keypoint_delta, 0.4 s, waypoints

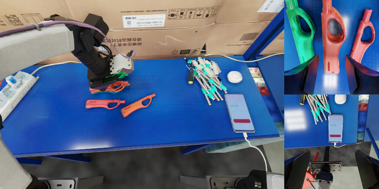R 357 238 221, 1 87 50, 100 -1 0, 87. L -144 499 301, 29 96 3, 11 0 -99, 50. Camera 557, 0 89 45, 100 0 0

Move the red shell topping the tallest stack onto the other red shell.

R500500500 L501509500499501497501500506
